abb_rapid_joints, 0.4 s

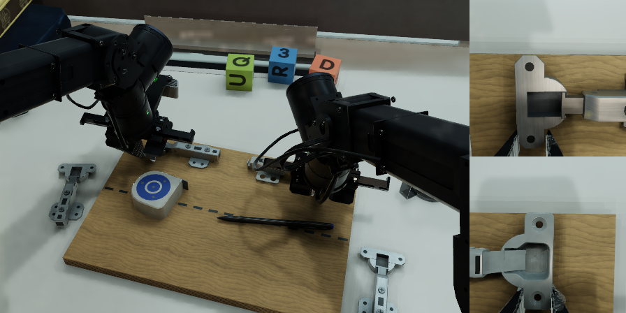R joints 24 121 91 -37 12 28, 460 -135 32, 40 -3 -91, -12 -99 -2, 18. L joints -20 134 117 -56 -5 -11, 499 142 35, 26 -2 -97, -13 -99 -1, 18. Camera -29 -67 613, 68 9 -73, 13 -99 0
T_ROB_R: MoveAbsJ [24.2,120.6,91.2,-37.5,12.3,28.4], vmax, fine, tool0;
T_ROB_R: g_MoveTo 18.0;
T_ROB_L: MoveAbsJ [-19.6,133.8,117.4,-56.5,-5.1,-10.9], vmax, fine, tool0;
T_ROB_L: g_MoveTo 17.6;

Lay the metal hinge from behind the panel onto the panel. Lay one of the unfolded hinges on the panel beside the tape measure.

T_ROB_R: MoveAbsJ [24.3,120.8,91.3,-37.1,13.2,28.7], vmax, fine, tool0;
T_ROB_R: g_MoveTo 0.0;
T_ROB_L: MoveAbsJ [-19.6,134.2,117.6,-56.1,-4.3,-11.2], vmax, fine, tool0;
T_ROB_L: g_MoveTo 0.0;
